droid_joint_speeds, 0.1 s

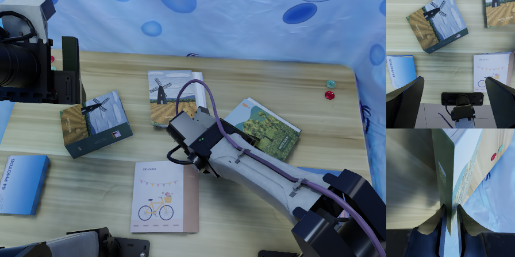R joints 48 102 63 -48 46 -10, 280 -105 77, 57 -44 -70, 60 -37 71, 14. L joints 11 84 109 -87 5 10, 270 276 302, 47 1 -88, 0 -100 -1, 87. Camera 56 0 719, 36 6 -93, 8 -100 -4

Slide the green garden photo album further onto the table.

[0.13, 0.19, -0.10, 0.12, 0.22, 0.18, 1.00, 0.00, 0.00, 0.00, 0.00, 0.00, 0.00, 0.00]
